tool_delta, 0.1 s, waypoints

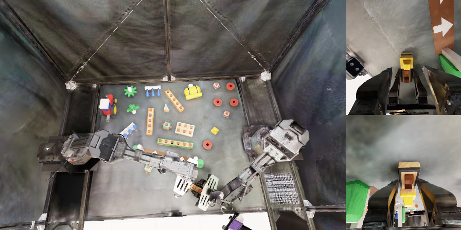R 102 1014 81, -44 87 23, -48 -1 -88, 31. L 55 946 107, -1 100 0, 45 1 89, 57. Camera 1033, 0 91 42, 100 0 0

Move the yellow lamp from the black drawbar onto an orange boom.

R505500500500500497469 L480498498500499500501
